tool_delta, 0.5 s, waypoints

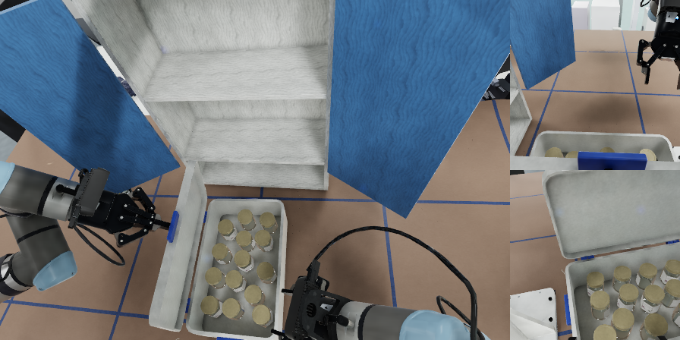R -64 650 78, -68 70 22, 31 0 95, 72. L -295 567 240, 76 65 -8, -10 0 -100, 0. Camera 923, -15 84 53, 98 18 0

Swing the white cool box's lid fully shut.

R500500500500500500499 L539502683500479500501
